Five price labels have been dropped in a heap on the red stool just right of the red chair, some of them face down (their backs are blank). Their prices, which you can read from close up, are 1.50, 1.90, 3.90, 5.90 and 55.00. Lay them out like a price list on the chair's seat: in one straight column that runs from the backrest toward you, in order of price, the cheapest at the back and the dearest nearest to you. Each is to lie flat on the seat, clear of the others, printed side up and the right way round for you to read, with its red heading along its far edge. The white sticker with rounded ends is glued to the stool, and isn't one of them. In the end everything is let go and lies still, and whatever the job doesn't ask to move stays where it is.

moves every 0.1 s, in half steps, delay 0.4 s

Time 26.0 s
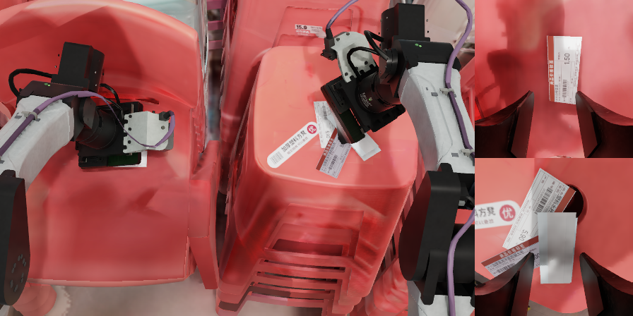C562 R557710372477592532582500558051 L458724367536589527502528404048

R502502500500502498489 L500472502
R502502500500502498489 L500494498
R502502500500502498494 L501510494
R504502500500502498494 L501512494
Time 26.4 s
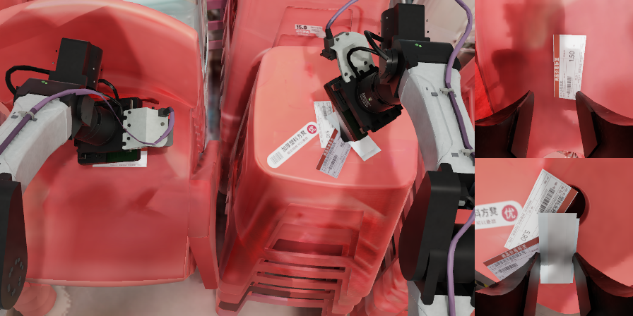C562 R556710372476592532581501558037 L459720368536588530502532405048

R504502500500502498494 L501512494
R504502500500502498504 L500512496
L502510496
L502508498
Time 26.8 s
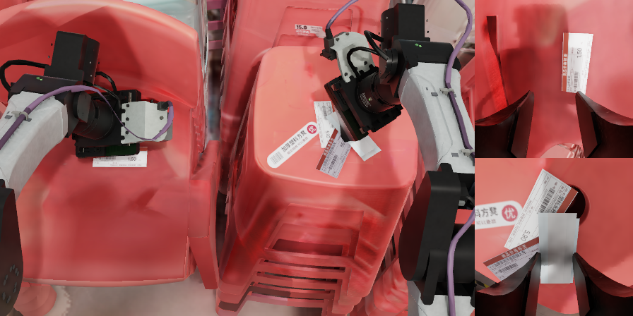C562 R556710372476592532581501558036 L459716369537587533502534406048

L502506498
L502504500
L502504500
L500504502
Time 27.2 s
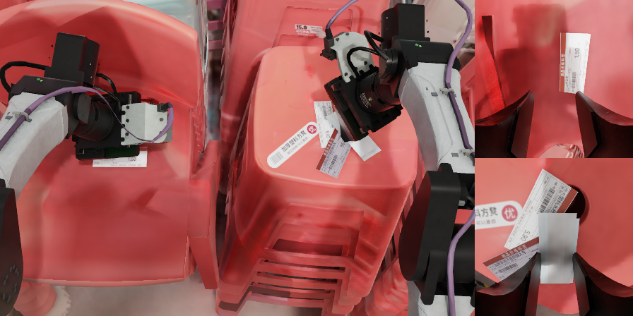C562 R556710372476592532581501558036 L459717368537587532502534406048

L500504502
hold
L500504500
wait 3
L500504500
hold
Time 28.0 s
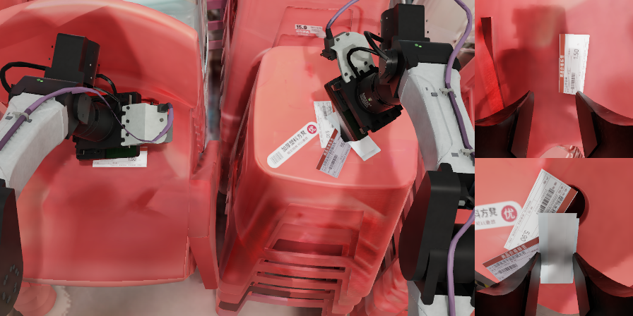C562 R556710372476592532582501558036 L459717368537587532502533406048

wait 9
R502482502506498499500 L503486490497486490500
R502464502510498499500 L504468480498474480500
R496440500514500501500 L507452472497464470500
R490416497516502503500 L507428472499460464500
R477398486515506511500 L505402486508456461504
R462382476516508522500 L503396494510454459500
R443382463513510531500 L499408492506454456505
R426390455508510539500 L501420490502456454500
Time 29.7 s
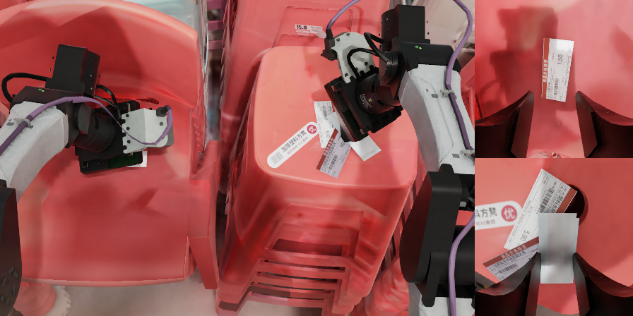C562 R556710372477591533582500557036 L460720364540587529511527404048

R414406456506510547500 L501430490500458454500
R407418459503510549500 L501430492500460452500
R409426463503510551500 L502428496500462452500
R408428469505510553500 L502428496501462450500
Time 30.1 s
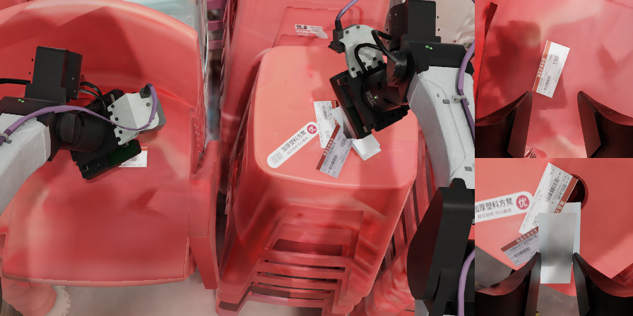C562 R556702369477590537585501552036 L461712360547580537534522409052

R410428474507508553500 L502430498501464450505
R410428475507506553500 L500432498501466450505
R410430479507506553500 L500434500499468450505
R411432482507506553500 L498434500499470448500
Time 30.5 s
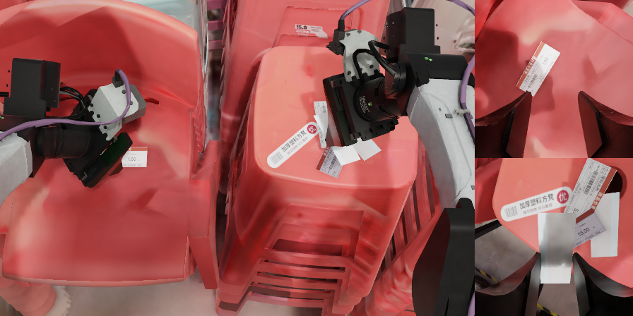C562 R546697361464586537588518543036 L461708356556571543557505418053

R411434482507504555500 L498434500499472448500
R413434484507504555500 L498434500497474447500
R415432486507502555500 L498432502497476447500
R415430486507502555500 L498432500497478447500
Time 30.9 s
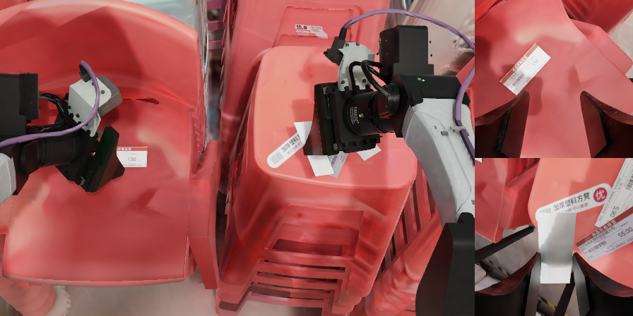C562 R536696355452580537586536535036 L461706354562562548569485429059

R415430486507500555500 L496434498495482447500
R417430484507498555500 L496434498495484447500
R417428484507498555500 L496432498493486447500
R419426484505496555500 L497438494491488447500
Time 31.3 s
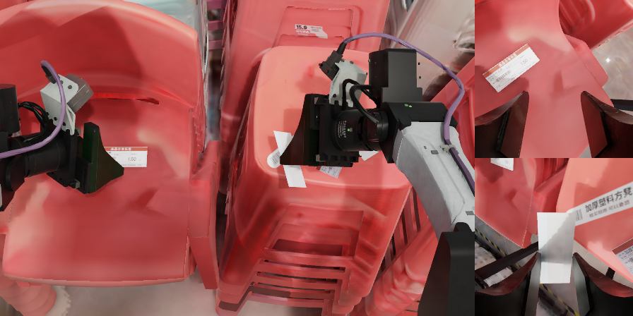C562 R527698351440571537580554526036 L460705352568551552572462442060

R419422484505496555500 L497444492489492449500
R419420484505496555500 L497448490487494449500
R419420480505494553500 L497454488483496450500
R419416480505492553500 L499464486477498450500
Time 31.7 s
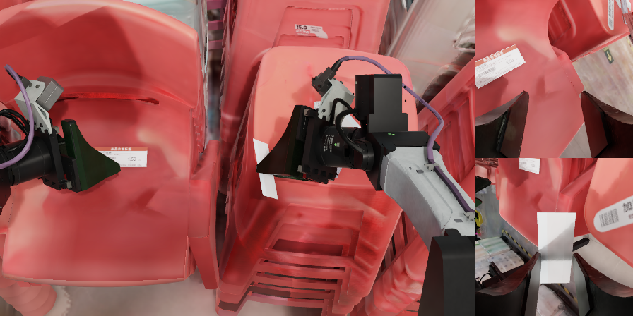C562 R518700348429561537569570518036 L460702351574538555565440454060

R419414480505492553500 L501466484475500449500
R420416476505492553500 L504464482472502451500
R420422472501490552500 L510462481472506453500
R418426472499490552500 L512458479472508455500
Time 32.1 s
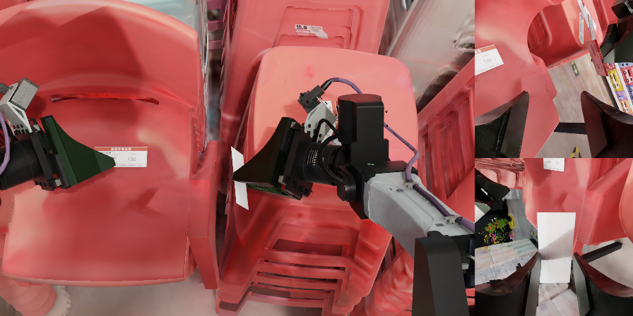C562 R509701344421549537555583509036 L460697349580525555550422463060

R420432474499488550500 L518458480472508459500
R428444473498488544500 L520460480473508465500
R440448476498488538500 L522462482479508470500
R452448481501490532500 L521468486482506476500
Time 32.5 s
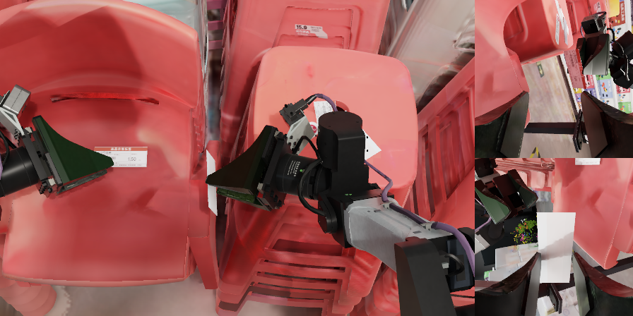C562 R498697340413533537537593504036 L461695346585514551529407477060

R459452486504492526500 L523474486486506481500
R467460487504492520500 L521476488487506485500
R471466487504494516500 L517480492491504489500
R475470490505494514500 L515484491493504491500
